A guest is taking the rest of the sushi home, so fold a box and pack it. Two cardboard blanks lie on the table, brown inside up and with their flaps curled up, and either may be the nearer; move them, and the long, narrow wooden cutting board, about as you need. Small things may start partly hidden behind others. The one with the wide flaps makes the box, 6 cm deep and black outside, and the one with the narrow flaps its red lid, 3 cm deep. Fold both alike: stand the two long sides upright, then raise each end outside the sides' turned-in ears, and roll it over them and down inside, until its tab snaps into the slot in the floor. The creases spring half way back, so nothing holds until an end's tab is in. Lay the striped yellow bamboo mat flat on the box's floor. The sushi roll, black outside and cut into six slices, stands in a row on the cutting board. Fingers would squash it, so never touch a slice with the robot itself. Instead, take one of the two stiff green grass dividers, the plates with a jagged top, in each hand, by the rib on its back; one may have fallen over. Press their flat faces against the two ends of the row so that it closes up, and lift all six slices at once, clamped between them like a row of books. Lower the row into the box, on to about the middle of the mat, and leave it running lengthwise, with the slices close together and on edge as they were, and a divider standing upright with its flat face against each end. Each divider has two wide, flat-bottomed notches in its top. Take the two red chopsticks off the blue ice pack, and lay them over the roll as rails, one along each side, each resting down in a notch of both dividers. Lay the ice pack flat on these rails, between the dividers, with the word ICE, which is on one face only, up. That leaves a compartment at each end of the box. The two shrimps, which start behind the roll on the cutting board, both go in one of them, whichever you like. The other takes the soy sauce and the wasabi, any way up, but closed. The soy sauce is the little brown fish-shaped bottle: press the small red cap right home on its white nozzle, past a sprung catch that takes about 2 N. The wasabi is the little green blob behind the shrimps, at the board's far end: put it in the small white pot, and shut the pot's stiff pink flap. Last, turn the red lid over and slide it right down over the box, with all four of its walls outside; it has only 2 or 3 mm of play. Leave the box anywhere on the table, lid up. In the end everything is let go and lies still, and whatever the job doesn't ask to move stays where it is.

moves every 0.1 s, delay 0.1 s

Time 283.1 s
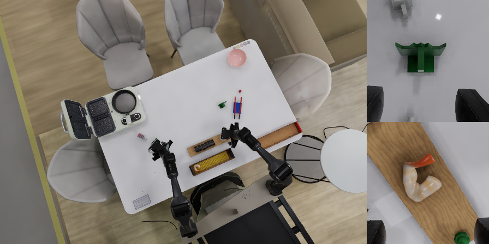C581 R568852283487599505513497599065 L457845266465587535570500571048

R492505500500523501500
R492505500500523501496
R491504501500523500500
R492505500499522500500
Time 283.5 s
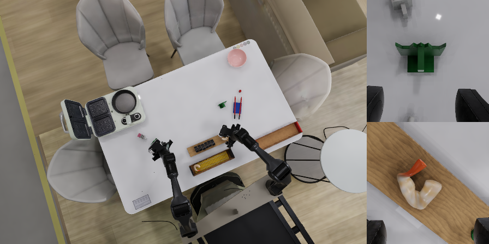C581 R567854283490599506543499590063 L457845266465587535570500571048

R492505501499522500500
R493504500499522500500
R494504499499522499500
R494504499499522499500
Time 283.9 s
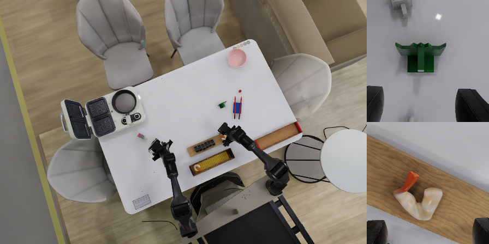C581 R566857283492600506565501576062 L457845266465587535570500571048

R494503499499522499500
R495503498499522499500
R495503498499522499500
R496505499499518499495
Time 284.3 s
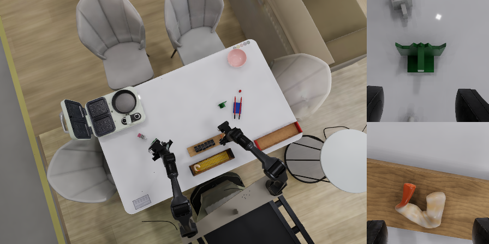C581 R564859282495600505583502555062 L457845266465587535570500571048

R496507499500514499495
R497510499501508499500
R497510500501503500500
R499510500
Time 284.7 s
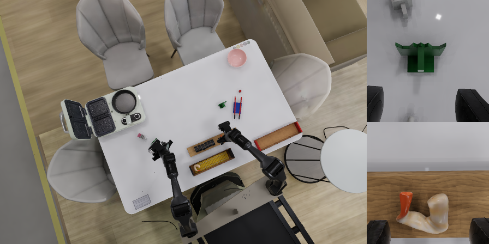C581 R564862281497600503591501541057 L457845266465587535570500571048

R499507500
R499507500
R499507500
R499508501
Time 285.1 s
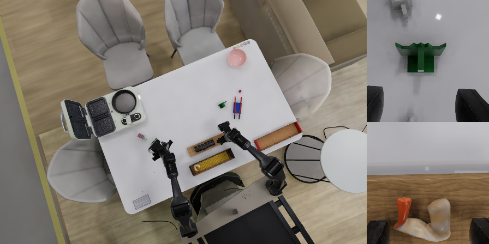C581 R564865281497600503592501540057 L457845266465587535570500571048

R499509500
R499506501
R499503501
hold
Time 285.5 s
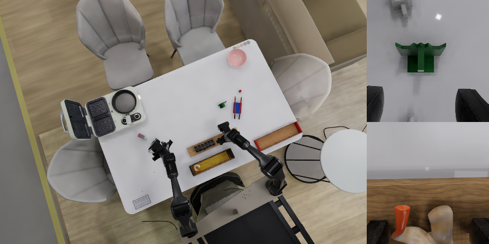C581 R563867281497600503592501540057 L457845266465587535570500571048

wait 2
R500500500502499500495
R499500500502499500495
R499500500502499500491
R498500500501499501491
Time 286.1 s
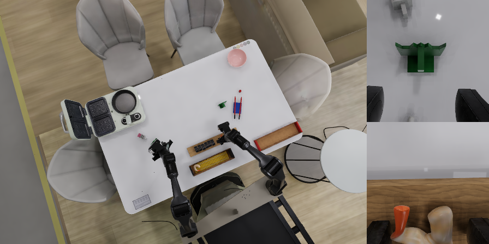C581 R564867281498600504591500541052 L457845266465587535570500571048

R497500499501499501491
R497500499500499501491
R497499499500499501491
R497499498500499501491
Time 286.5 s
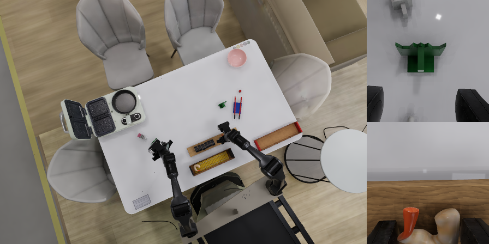C581 R564868282498600505591500541043 L457845266465587535570500571048

R497499498500499501495
R497500498500499501495
R497500498500499501495
R497500498500499501506
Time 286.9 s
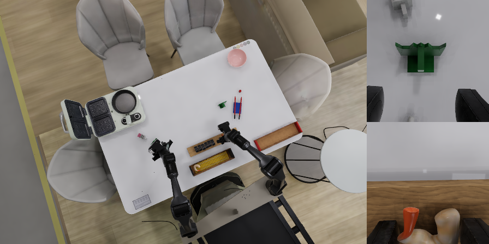C581 R564868282498600505591500541043 L457845266465587535570500571048

R497500498
R497500498
R498499499
R498499499
R498500499
R498500499
R498500499
R498499499
R498500499
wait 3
R498490499
R499481499
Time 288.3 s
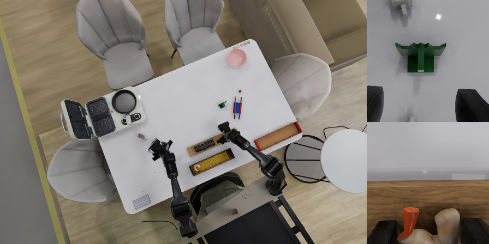C581 R564868282498600505591500541043 L457845266465587535570500571048

R497470495502500502500
R495458491503500503500
R493453486504501505500
R491452482504502506500
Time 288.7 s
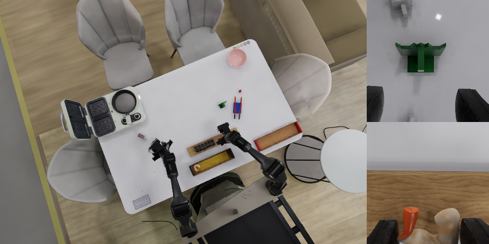C581 R562862280494600506590502543043 L457845266465587535570500571048

R485463477501502507500
R481474471498502507500
R485485476497502505500
R483492474495502505500
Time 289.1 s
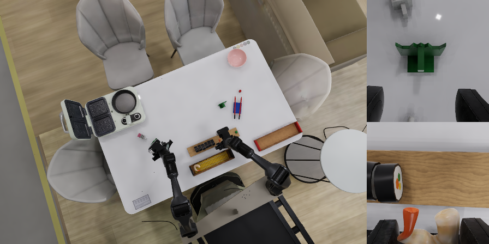C581 R555850272485599509589509544043 L457845266465587535570500571048

R480495472494502506500
R477496472494502506500
R473496471494502508500
R471495471494502508500
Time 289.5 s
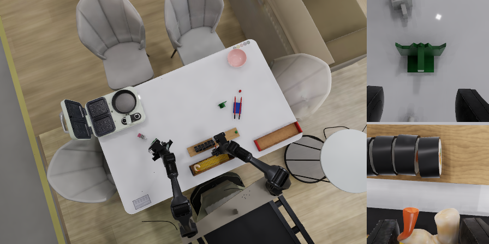C581 R548849262480598503589517543043 L457845266465587535570500571048

R473496473495502508500
R472497472494502508500
R471498470494502508500
R472498472494502508500
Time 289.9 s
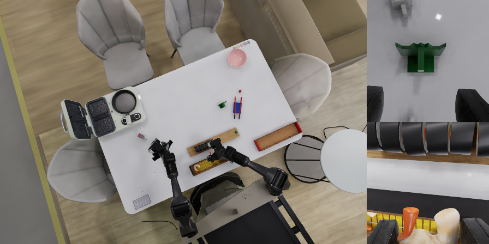C581 R540849252472596497587526543043 L457845266465587535570500571048

R471499471493502508500
R471499472493502508500
R472499474493502508500
R480499482495502506500
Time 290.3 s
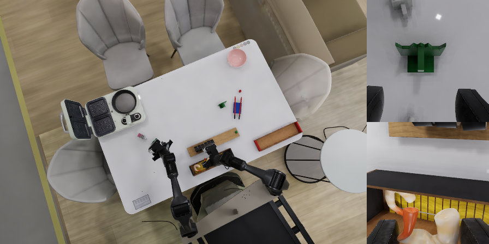C581 R531849242465593491584535541043 L457845266465587535570500571048

R483498486496502505500
R484498488496502504500
R484497488496502504500
R485496489496502505500
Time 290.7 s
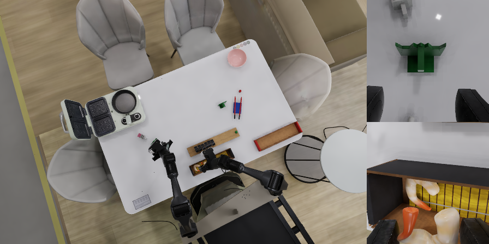C581 R527850236462592488583540540043 L457845266465587535570500571048

R485494492497502505500
R486493494497502505500
R487494495497502504500
R487493496497502504500
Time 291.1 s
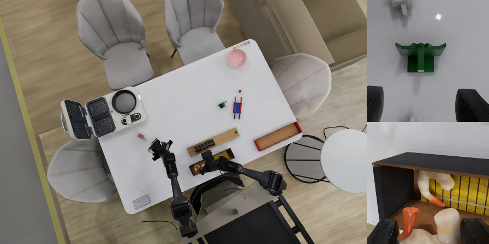C581 R524850233460591485582542539043 L457845266465587535570500571048

R487492495498502505500
R488492497498503505500
R490492499499503504500
R492493500498503503500
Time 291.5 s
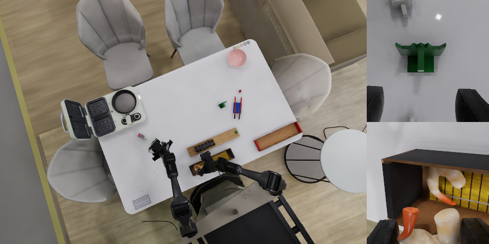C581 R522850231458590484581544539043 L457845266465587535570500571048

R494493501498502502500
R494493502499502502500
R494493502499502503500
R494492502499502503500
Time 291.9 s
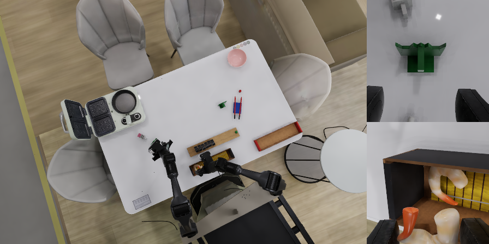C581 R522851231458589484581545538043 L457845266465587535570500571048

R494492502499502503500
R494493502499502503500
R494492502499502503500
R494492502499502503500
R494492502499502503500
R494492502499502503500
R494493502499502503500
R495493502
R496494502
R497495502
R497495502
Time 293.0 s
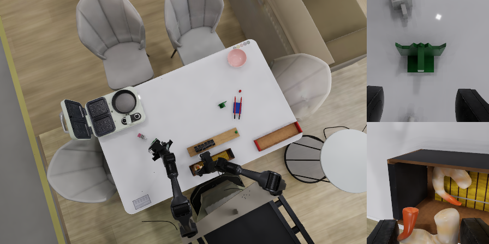C581 R521850231457589484581546537043 L457845266465587535570500571048

R497495502
R497495502
R497495502
R498496502
R499497502
R499498502
R500498502
R500498502
R500498502
R500498502
R500498502
R500499502
R500499502
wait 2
R498505501
R495510501
R493515501
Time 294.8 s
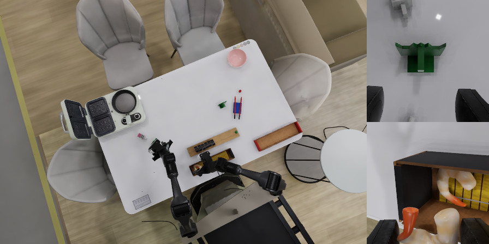C581 R520849231455588484580547537043 L457845266465587535570500571048

R492519501
R494518501
R495515500
R497512499
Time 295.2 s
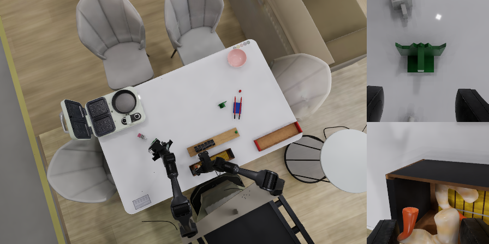C581 R518854231456588484581547535043 L457845266465587535570500571048

R498512498
R500509498
R502508497
R503507497
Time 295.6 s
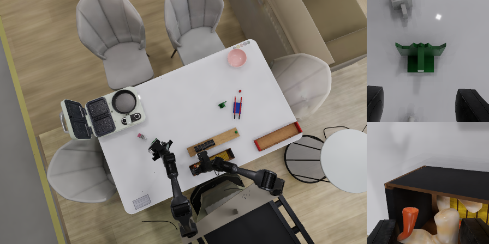C581 R516856232454588485580548535043 L457845266465587535570500571048

R503506497
R504506497
R505507498
R506507498500498498514
R506507499500498498509
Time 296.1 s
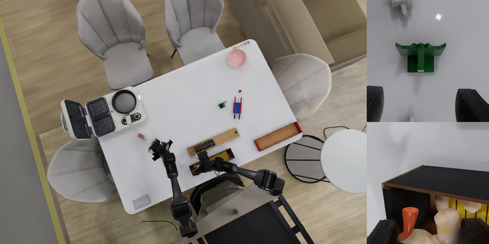C581 R517857232455588484580548535045 L457845266465587535570500571048

R505506500
R505506499
R505506499
R505506498
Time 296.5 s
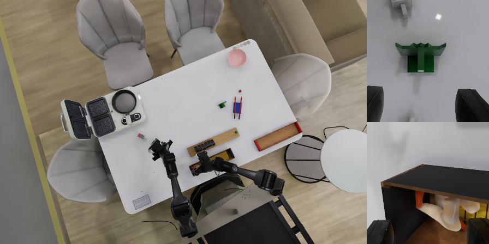C581 R517857231455588484580548536052 L457845266465587535570500571048

R507499499
R509493500
R511487500
R513482501
R511476501
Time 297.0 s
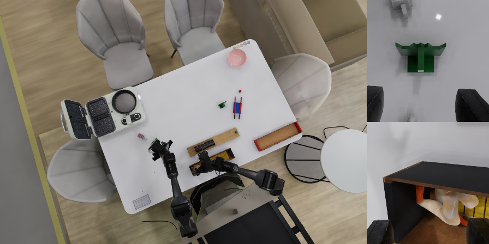C581 R518855231455588484580548536052 L457845266465587535570500571048

R509472501
R512482503502500495495
R515494505504500491495
R518505507505500488491
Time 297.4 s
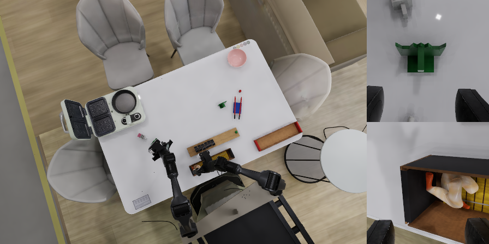C581 R520847232456588484581547536049 L457845266465587535570500571048

R519509508505499487491
R518510507505499487491
R516511505504499488491
R515511504504499489491
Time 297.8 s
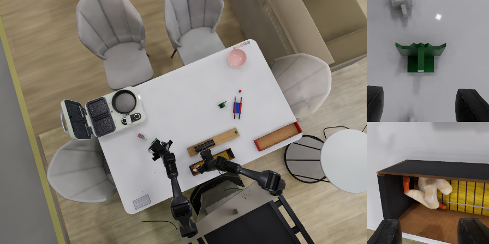C581 R524848236465593490585536537037 L457845266465587535570500571048

R514511502504498489491
R513510502504498489491
R513510502503498489491
R513510502503499490491
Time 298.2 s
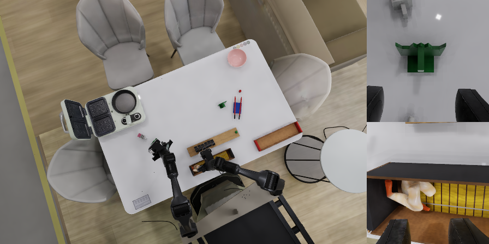C581 R526849237472596493588529538024 L457845266465587535570500571048

R511509501502499492491
R509507500502498494491
R508506499501498495492
R507506499501498495494
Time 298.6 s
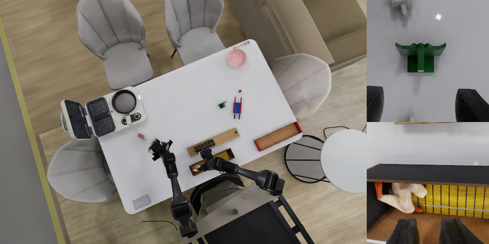C581 R528850238475597494589525538013 L457845266465587535570500571048

R507506499501498495495
R508506499501498496495
R508506499501498496500
R508506499501498496500
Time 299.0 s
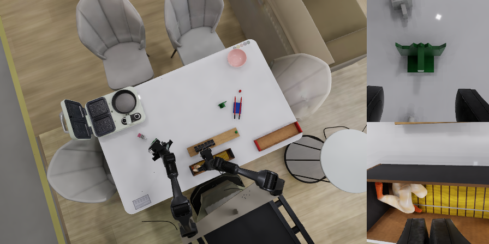C581 R527850238476597494589525538000 L457845266465587535570500571048

R508506499501498495500
R508506499501498495500
R508506499501498496500
R508506499501498496500
R508506499501498496500
R509517500501498495500
R510528501501498495500
R509535502501498496500
R507538504502498498500
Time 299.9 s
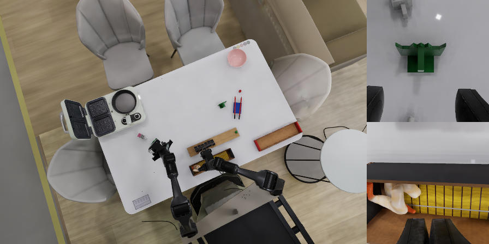C581 R529854237478597493589523538000 L457845266465587535570500571048

R505536504502498498500
R504531504
R504522504
R502518502
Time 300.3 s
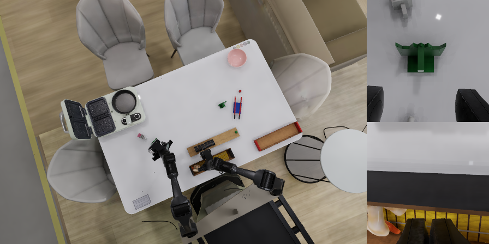C581 R529863237478597494589523540000 L457845266465587535570500571048

R501516501
R499513499
R497510499
R499506499
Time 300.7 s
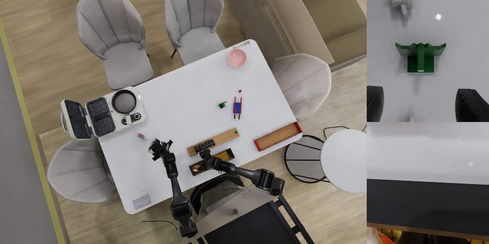C581 R529866237478597494589523540000 L457845266465587535570500571048

R496503498
R496502497
R497502497
R498502496
